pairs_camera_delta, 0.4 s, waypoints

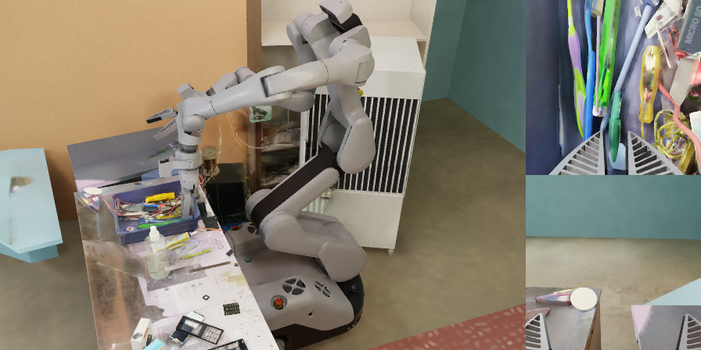R -411 -173 2154, -86 50 -8, -38 -53 76, 119. L -268 134 1969, -11 91 41, -26 -42 87, 19. Base. Camera 1254, 0 -83 -56

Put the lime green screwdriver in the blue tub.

R: rotation rx=+0.0 ry=+0.1 rz=+0.0 | L: position x=+11 y=-27 z=-37 rotation rx=+1.0 ry=-2.1 rz=+1.2 grip=+2 | base forward=+0 left=+0 turn_left=+0.0
